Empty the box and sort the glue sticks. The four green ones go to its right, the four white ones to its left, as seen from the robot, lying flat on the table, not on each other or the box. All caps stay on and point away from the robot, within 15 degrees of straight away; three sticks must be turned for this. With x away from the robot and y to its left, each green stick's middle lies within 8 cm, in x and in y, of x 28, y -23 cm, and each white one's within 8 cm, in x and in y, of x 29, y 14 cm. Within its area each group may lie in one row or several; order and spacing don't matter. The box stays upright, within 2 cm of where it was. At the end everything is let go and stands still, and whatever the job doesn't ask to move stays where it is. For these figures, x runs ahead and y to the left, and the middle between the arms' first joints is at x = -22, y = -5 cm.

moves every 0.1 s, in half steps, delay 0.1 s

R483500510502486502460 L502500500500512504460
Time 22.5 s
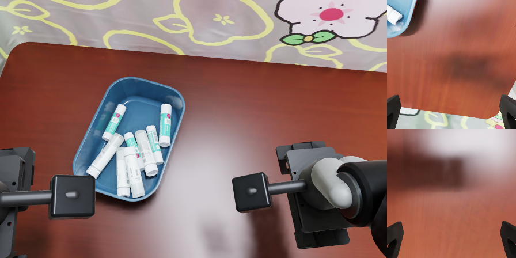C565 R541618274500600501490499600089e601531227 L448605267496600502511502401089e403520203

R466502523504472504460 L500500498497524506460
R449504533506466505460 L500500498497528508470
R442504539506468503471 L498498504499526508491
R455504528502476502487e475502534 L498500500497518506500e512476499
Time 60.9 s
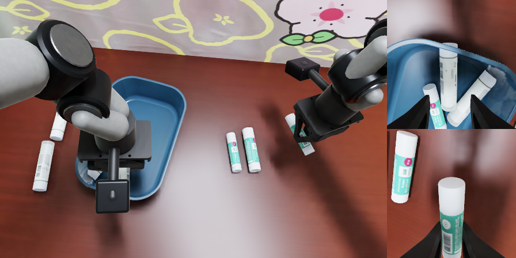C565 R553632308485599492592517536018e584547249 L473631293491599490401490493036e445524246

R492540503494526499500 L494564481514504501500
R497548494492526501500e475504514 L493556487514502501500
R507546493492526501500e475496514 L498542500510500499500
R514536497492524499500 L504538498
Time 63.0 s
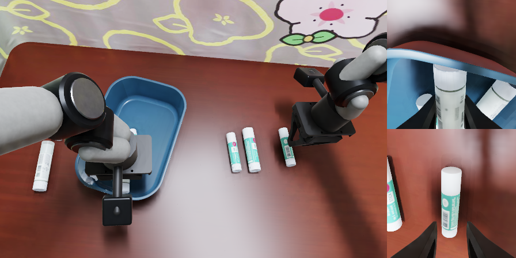C565 R555637309482598491596520521027e578543252 L472639293491600501401491494023e443527246

R498454498510460499506e513452487 L493464505498500498490
R498458500510460499500 L488474503498500496504
R498454504510462499500 L482476504501498494500
R503466506514436501500 L479476508501498494490
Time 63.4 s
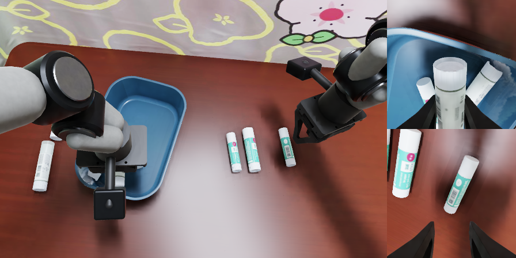C565 R555629308485599492586517549032e581534249 L470634294494600500400494493023e442523244

R503486506518408506500 L480480504501500494490
R504494498515398507500 L477484506501500494504e479496490
R506492499515398507500 L471484507501500494500
R506488505515398507500 L472490503501500494500
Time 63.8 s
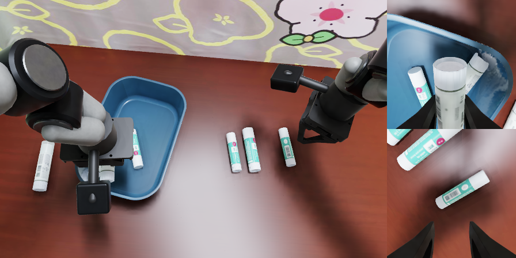C565 R554628308485599493531511594032e584528244 L466630296498600502400498493023e439521243

R506490503515400507500 L470496495499500494490
R506496499515400507500e522506484 L466496499499498494490
R516498500516400506500e517516492 L464498501499498494504
R498502498510430501500 L466500501
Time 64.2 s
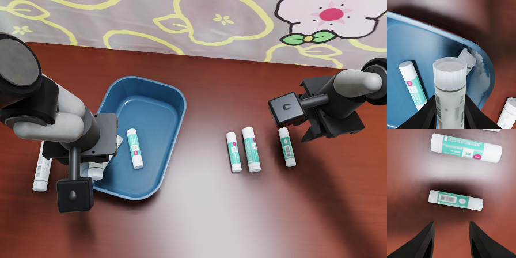C565 R553627307484599493452498588032e587526242 L460630296503600501400503493023e435521241

R472502495508456497500 L470498499501498494490
R442500498508464497500 L474498500501498494490
R416496498506462499500 L472498499499498494504
R430496495504470500500 L480498500
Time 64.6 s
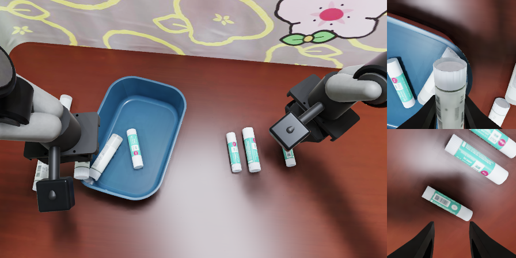C565 R545627307488599494434496575032e585528243 L456630296506600502400506492023e433522240

R436496494504474498500 L480498500
R436498496504472496500 L482498500500500496490
R428496497506472499500 L480498500
R418494494504470500500 L476500500498498496504
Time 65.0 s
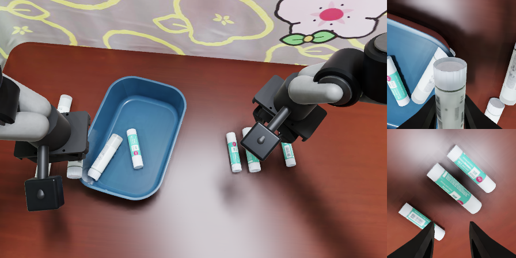C565 R533627306490599495422495562032e581528247 L453630297508600503401508492023e432523240

R424494495504470498500 L476500500498500496500
R428496497504470498500 L478500500500500496490
R428496499504470496500 L480502498500498496490
R426494501504470496500 L480504500498498496504
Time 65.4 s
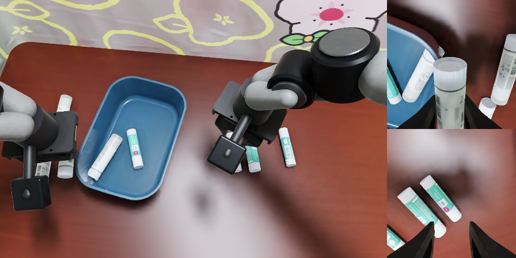C565 R518628304492600495410495544032e574530252 L449630297511599503401511492023e431524239

R430494501506474497500e468518521 L478506500498498496500
R430496499504474498500e466520519 L480508498498500496490
R428500495502472498500 L482510496498500496490
R426500493502470496500 L482512496500498496504
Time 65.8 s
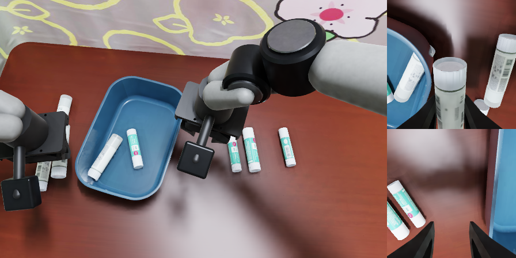C565 R504627304494600497403495526032e567533256 L446632297514599503401514492023e430526239

R430496499504472496500 L488514497
R428496499504472496500 L492518499498498496490
R430498499502474496500 L495516506
R436498498502474498500 L494516501500500496504
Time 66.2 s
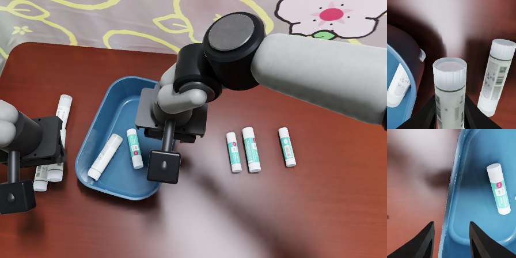C565 R488626303496600498400497504032e556536259 L442636297516599503402516490023e429529240

R450500499502476498500 L502514500
R462502500502482498500 L500512500500500496500
R470500501502486498500 L500508504500498496490
R476498502502488498500 L500504504
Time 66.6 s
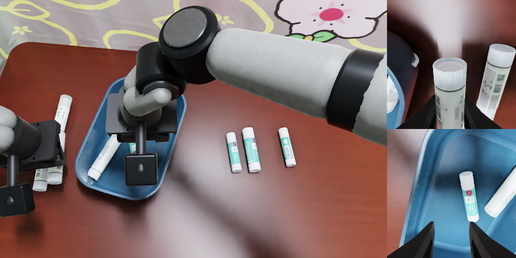C565 R481627302497600499400497491032e548539261 L443638296519598503402519490023e429531240

R482502502502488496500 L498506504500500498504
R488506503500486496500 L500506504
R490508501500488498500 L498504502
R490506503502490498500 L500504500500500498490
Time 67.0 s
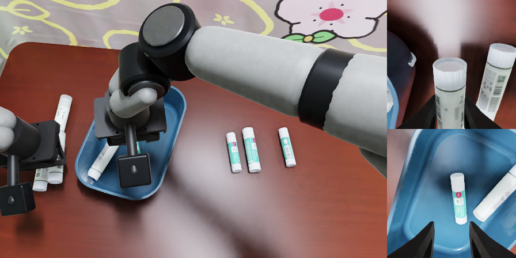C565 R478628302500600499402500482032e543540261 L443640296520598502402520491023e429532240

R490504503502490498500 L500502504
R488504503500490500500 L498504504500498498504
R488504503500490500500 L500502504
R492504501500494500500 L500502502500500498490
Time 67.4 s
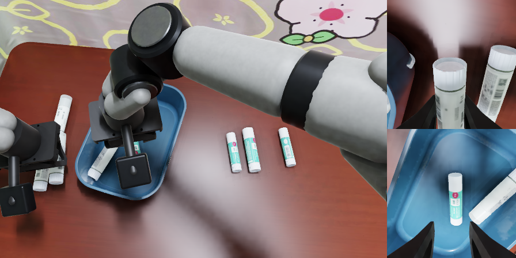C565 R477629303501600500403501475032e541541262 L442641296521598503403521490023e429533241

R496500502
L498498502500500500504
R500498504 L500498502
R500498504 L500496504
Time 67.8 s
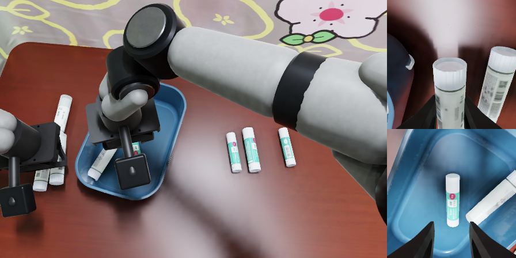C565 R476629302500600500403500475032e540541262 L442641297521598503403521490023e429534241

R500498504 L500498502500500500490
L498498502
L498498500500500500504
hold
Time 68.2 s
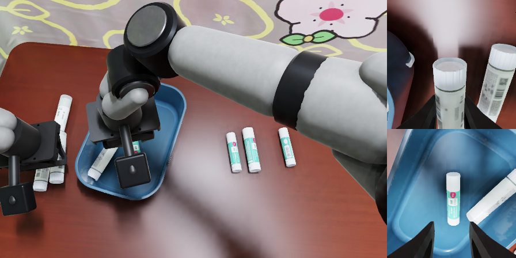C565 R476629303500600500403500475032e540541262 L442641297521598503403521490023e430534241

hold
L500500500500500500490
R499514506500500504500 L504514498
R499530510499500506500 L506530499498500500504
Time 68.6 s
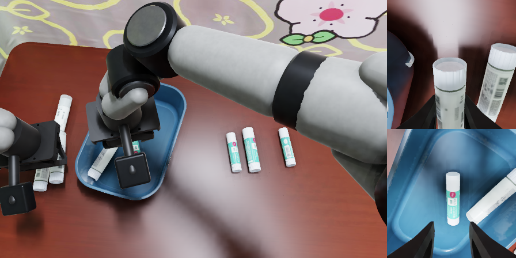C565 R476629303499600500403499475032e539543262 L442641297521598503403521490023e430535241

R499542506497500506500 L504536498
R494544499497498506500 L503532494496502500490
R490538497497498508500 L500520496
R490536497497500508500 L498512500500500500504
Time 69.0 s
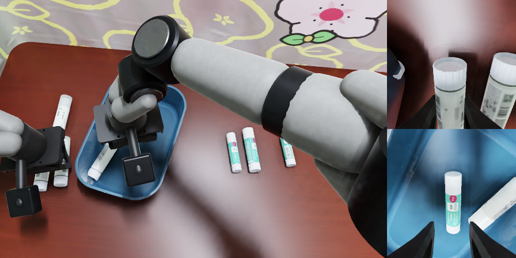C565 R475638305495600499404495474032e537547261 L442647297521598502403521490023e431538242

R496536502497500508500 L500506498500500500514
R496536500497500508500 L500504500500500500509
R496532498 L500502498498500500505
R494528497
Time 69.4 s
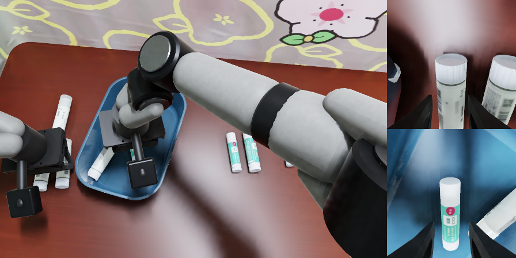C565 R475645305490599498404490475032e535552261 L442647297521598502403521490031e431539243

R494522497 L492480501e485492493
R496518498 L482458504e481478488
R500512500 L480440500502502504500
R502508502 L474430498501506508500
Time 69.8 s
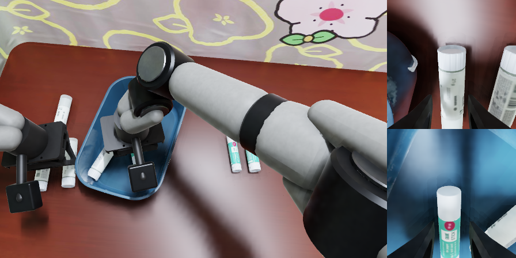C565 R475648306490599498404490474032e532554260 L442641297522598501403522492031e430536242

L488446501502504504500
R498502500500500500479 L508462499503504506500
R498500498500500500479 L531468489501508506500
R498500500500500500490 L523480494501510508500
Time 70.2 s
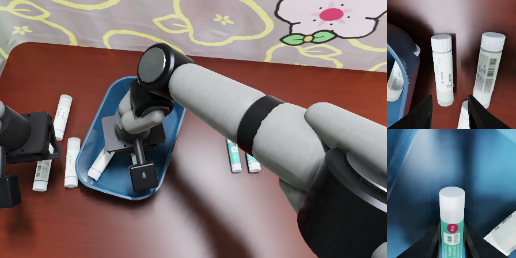C565 R475649306490599498404490474018e532554260 L444633295519598500402519497031e428529239

R500500500500500500494 L501486508505508509500
R513478507500500500494 L493496505503508508500
R529458517500500500494 L496502500501510508500
R534438521500500498504 L498500500501510508500
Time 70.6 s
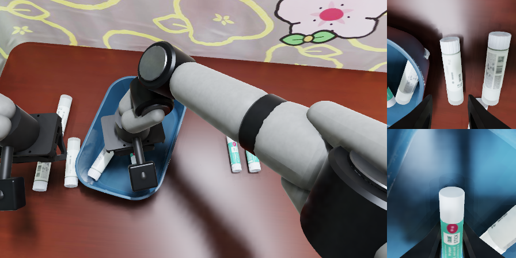C565 R476645306488599497404488474018e534552261 L443631296514599501401514502031e429526239

R531430517 L500498500501510508500
R515450507 L502498500501508506500
R506448499502512500500 L500498500501506506500
R504440484498528500500 L498498500501508506500
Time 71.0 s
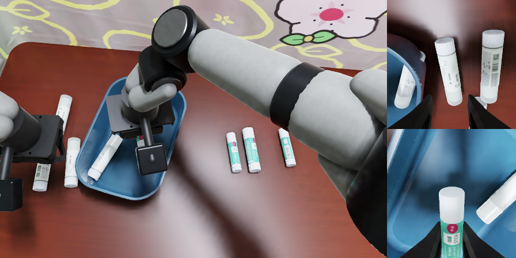C565 R478634307489599496403488477018e540545262 L444631296511599501401511507031e429526239

R505444492500526498500 L500498502501506506500
R539460510500526498500 L502498502502506504500
R567474508498530498500 L502498502501508506500
R576480507498528496500 L500498502501508506500
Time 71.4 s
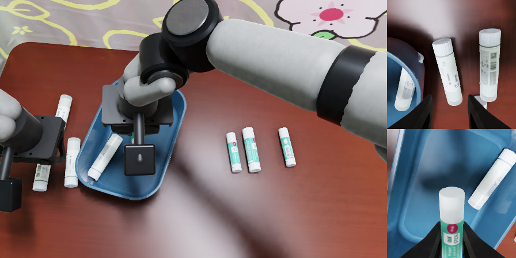C565 R482625305487599497401487496018e551539261 L443631296508600501401508511031e430525239

R577486511498528498500 L502496502501508506500
R574492507498530500500 L502498500501508506500
R572500503496528500500 L502498500501506506500
R576500505496530500500e558490479 L502498500501506506500
